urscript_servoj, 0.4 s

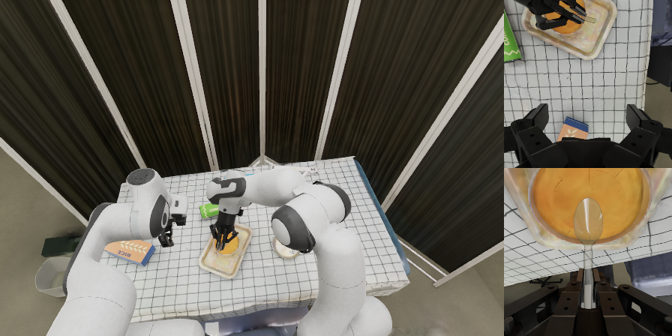R joints 12 29 20 -113 28 110 -6, 365 110 117, -64 30 -70, -42 -91 0, 8. L joints 1 -41 -1 -153 1 113 46, 338 254 323, 3 2 -100, -100 2 -3, 85. Camera -109 -22 1158, 65 -3 -76, -8 -100 -3
servoj([0.2026, 0.5114, 0.3463, -1.9698, 0.4964, 1.9226, -0.1117]) # right
rq_move(230) # right
servoj([0.0127, -0.7100, -0.0126, -2.6654, 0.0161, 1.9805, 0.8005]) # left
rq_move(0) # left

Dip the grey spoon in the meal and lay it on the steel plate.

servoj([0.2045, 0.5301, 0.3519, -1.9887, 0.5091, 1.9662, -0.1208]) # right
rq_move(255) # right
